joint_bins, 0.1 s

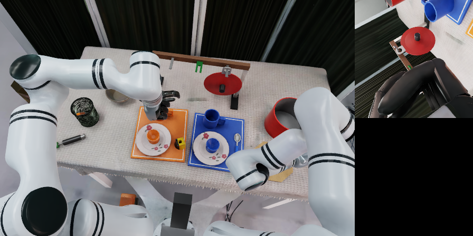R joints 78 -91 4 -116 55 109 0, 315 -318 100, 45 24 -86, 51 -86 2, 23, tips -21 101 113, -40 121 135, -37 79 86, -44 88 62, -63 86 55. L joints -73 -80 -65 -101 -74 94 -1, 405 65 215, 69 -64 -34, 10 55 -83, 27, tips 5 94 113, 25 118 141, 24 83 82, 40 84 70, 57 81 61. Camera 5 1 834, 47 7 -88, 15 -99 0

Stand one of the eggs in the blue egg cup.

127 126 134 131 136 132 134 156 126 125 133 128 136 130 128 128 128 128 128 128 128 128 128 128 128 128 128 128 128 128 76 128 128 128 128 128 128 128 128 128 128 128 128 128 128 128
